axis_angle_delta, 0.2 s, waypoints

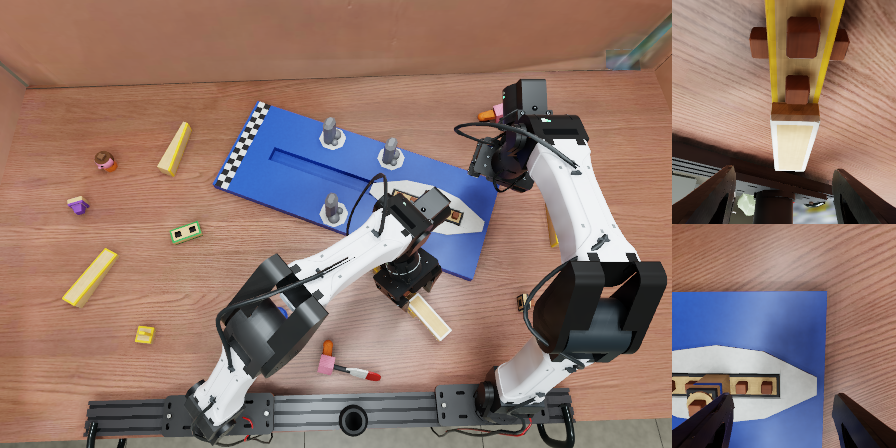R 409 -279 161, 26 -9 -96, -40 -92 -2, 57. L 193 -120 89, -39 -28 -88, 61 -79 -2, 57. Camera 32 32 909, 36 -1 -93, -4 -100 0

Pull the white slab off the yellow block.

right gripper: 5.7
left position: 0.0 -0.4 -0.6; rotation: -0.98 0.17 -0.13 0.6; gripper: 5.8
